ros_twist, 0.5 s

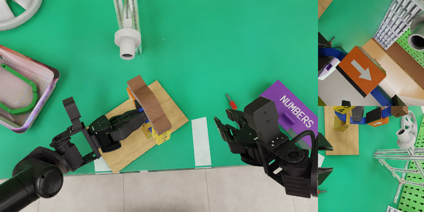R 421 -159 248, 66 40 -63, 53 -85 1, 29. L 476 38 140, 46 -89 -1, -63 -34 70, 12. Camera 207 4 978, 33 -1 -94, -4 -100 0

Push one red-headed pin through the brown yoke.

right_twist: {linear: {x: -0.008, y: -0.067, z: -0.108}, angular: {x: 0.01, y: -0.02, z: -0.10}}
right_gripper: {position: 0.028}
left_twist: {linear: {x: -0.010, y: -0.016, z: 0.016}, angular: {x: 0.00, y: 0.00, z: -0.36}}
left_gripper: {position: 0.000}
